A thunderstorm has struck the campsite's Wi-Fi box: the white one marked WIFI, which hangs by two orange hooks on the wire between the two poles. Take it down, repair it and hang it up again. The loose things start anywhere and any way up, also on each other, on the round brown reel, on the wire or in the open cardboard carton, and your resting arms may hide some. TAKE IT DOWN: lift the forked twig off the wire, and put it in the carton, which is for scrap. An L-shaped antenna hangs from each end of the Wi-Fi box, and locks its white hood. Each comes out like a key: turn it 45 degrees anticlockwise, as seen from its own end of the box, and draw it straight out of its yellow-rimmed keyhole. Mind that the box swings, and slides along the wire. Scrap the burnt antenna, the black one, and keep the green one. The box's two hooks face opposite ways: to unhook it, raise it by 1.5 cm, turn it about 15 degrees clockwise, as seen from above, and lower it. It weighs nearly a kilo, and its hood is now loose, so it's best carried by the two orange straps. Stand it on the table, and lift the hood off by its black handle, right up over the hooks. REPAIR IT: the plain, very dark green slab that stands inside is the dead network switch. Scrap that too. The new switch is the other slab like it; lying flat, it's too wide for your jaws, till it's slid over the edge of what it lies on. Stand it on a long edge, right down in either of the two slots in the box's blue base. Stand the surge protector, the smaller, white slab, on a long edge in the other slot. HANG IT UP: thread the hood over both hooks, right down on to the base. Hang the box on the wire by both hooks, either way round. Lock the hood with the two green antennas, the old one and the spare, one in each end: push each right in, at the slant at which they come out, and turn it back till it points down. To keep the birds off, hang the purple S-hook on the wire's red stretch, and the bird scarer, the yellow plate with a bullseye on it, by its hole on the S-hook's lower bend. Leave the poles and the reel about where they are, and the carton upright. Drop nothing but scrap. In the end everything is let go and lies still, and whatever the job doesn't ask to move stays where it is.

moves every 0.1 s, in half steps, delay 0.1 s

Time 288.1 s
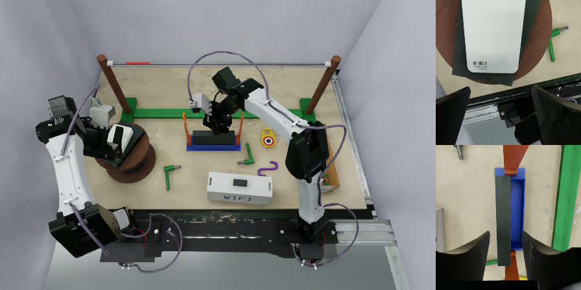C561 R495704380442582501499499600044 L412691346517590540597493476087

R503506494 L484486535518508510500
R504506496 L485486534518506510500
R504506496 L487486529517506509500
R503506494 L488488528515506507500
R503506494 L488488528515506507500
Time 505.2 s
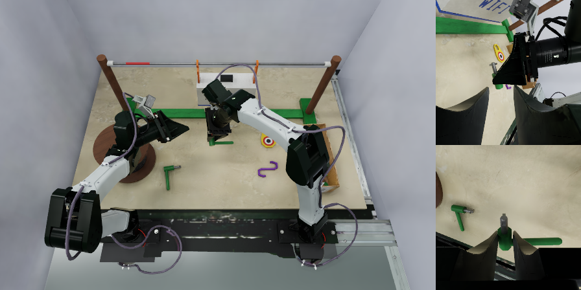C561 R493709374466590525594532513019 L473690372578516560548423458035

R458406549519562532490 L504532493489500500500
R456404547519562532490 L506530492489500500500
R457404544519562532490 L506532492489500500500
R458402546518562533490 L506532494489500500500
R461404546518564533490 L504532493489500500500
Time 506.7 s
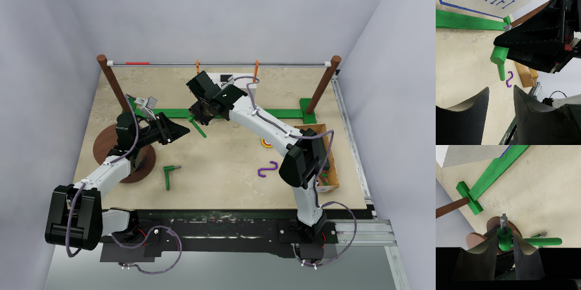C561 R479691386475580555561557445019 L473693371578518559548421461035

R492468518508526509490
R494470517510520507490
R495472513510516504490
R497474511511512503490
R497474511510510502490
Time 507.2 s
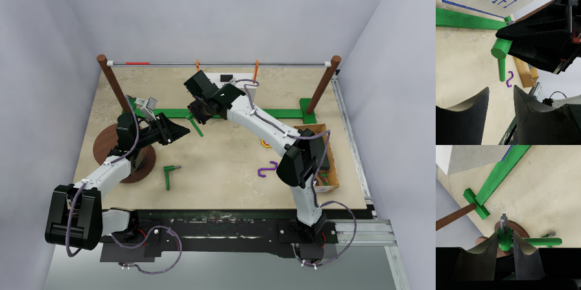C561 R479690386478580556555558439019 L473694371578519560548421462035

R495472513511508503490
R494474511511508503490
R494474511511506503490
R495474513511506503490
R495474513513506502490
R494474511513506502490
R494474511513506502490
R494474511511506503490
R494474511511506503490
R495474513511506503490
R494474511511506503490
R494474511511506503490
R494474511511506503490
R494474511511506503490
R494474511511506503490
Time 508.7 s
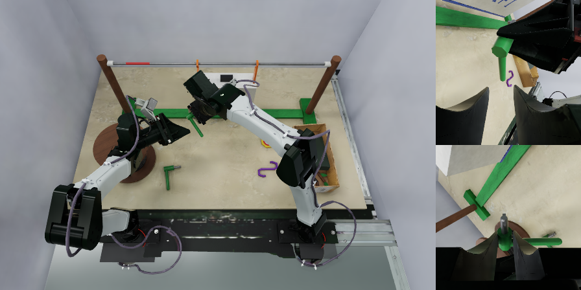C561 R479690387478580556554558439019 L473694371578519559548421462035

R494474511510506502490
R494476511508504503490
R497482508506504503490
R501498504
R501500504
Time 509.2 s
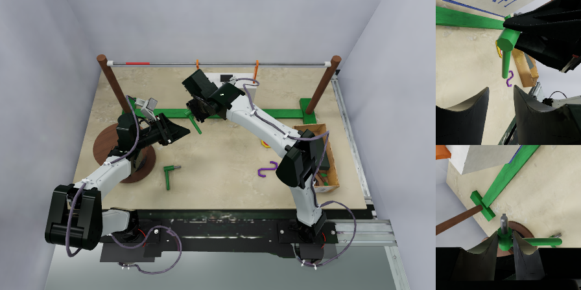C561 R478687388478577560552561440019 L473694371578519559548421462035

hold
L506498503
L511498509
L524500516
L529500525501498501500
L529498530
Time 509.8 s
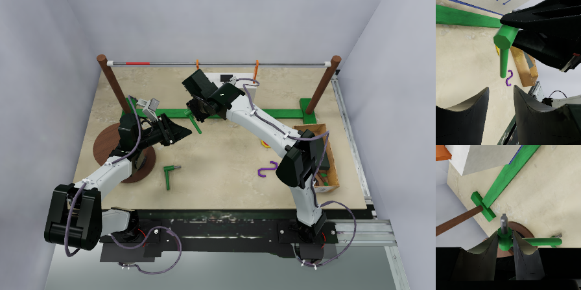C561 R478687388479577560552561440019 L476695370579521558548421463035

L523488536506496500500
L519478540510496499500
L516474540510496499500
L518476536510498499500
L515476533510498499500
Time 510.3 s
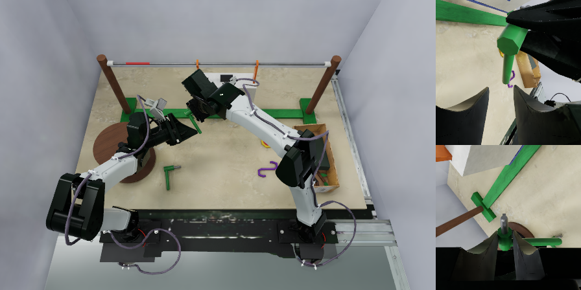C561 R478687388479577560552561440019 L480698373578523558550421465035

L516478532510498499500
L515478530509498497500
L512478527509498497500
L508476526510498496500
L505476526510498496500
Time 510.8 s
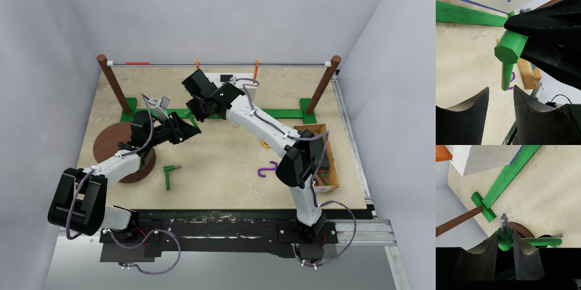C561 R478687388479577560552561440019 L482698374578523558550421465035

L505476523510500496500
L504478521509500497500
L504478521509500497500
L504478521509500497500
L504478521509498497500
L504478521507498499500
L504478521507498499500
L504478518507500499500
L504478518507500499500
L504478518507500499500
L504478518507500499500
L504480518507500499500
L504480518507500499500
L504480518507500499500
L504480518507500499500
L504480518507500499500
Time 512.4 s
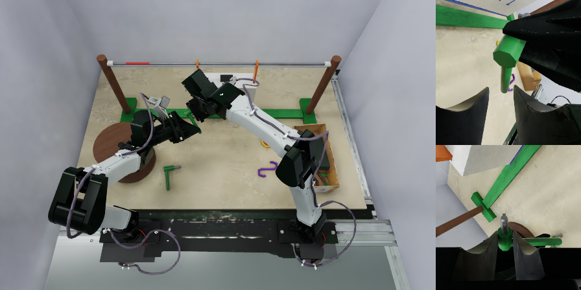C561 R478687388479577560552561440019 L482697375578522559549421464035

L502482517507500499500
L501490510
L500496506
L498498504
L498498504
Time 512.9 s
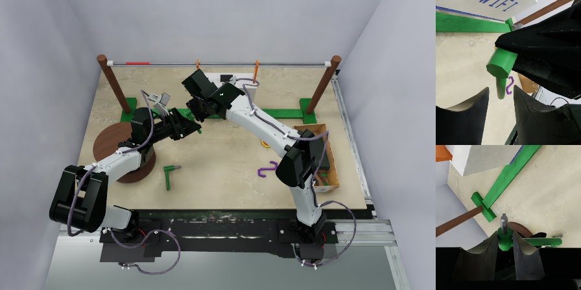C561 R478687388479577560552561440019 L483695377578520559549421462035

L498498504
L500498503503500500465
L500498503503500500465
L500498503503500500478
L499496501501500499489
L499496501501498499489
